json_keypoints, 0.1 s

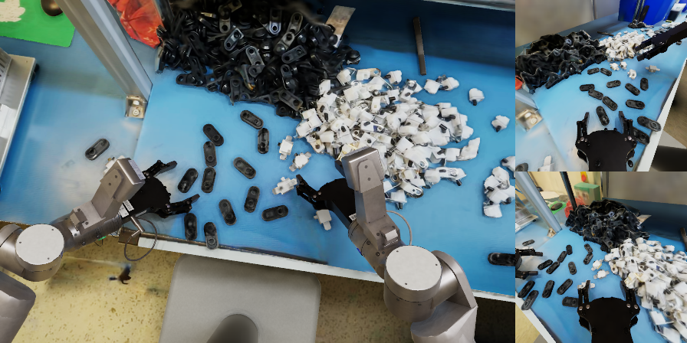R 385 -119 62, 64 47 -61, 52 -85 -10, 70. L 334 132 32, 59 -60 -54, -71 -71 0, 70. Camera 209 -39 749, 23 4 -97, 16 -99 -1
{"right": {"points": [308.0, -175.7, 134.8, 361.5, -81.3, 66.5, 408.5, -157.7, 57.3]}, "left": {"points": [262.7, 203.4, 96.7, 301.7, 99.9, 32.0, 365.6, 163.6, 31.6]}}

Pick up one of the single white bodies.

{"right": {"points": [297.7, -148.2, 127.7, 346.8, -55.2, 54.3, 397.1, -129.9, 48.8]}, "left": {"points": [262.7, 203.3, 96.9, 301.7, 99.8, 32.2, 365.6, 163.4, 31.7]}}
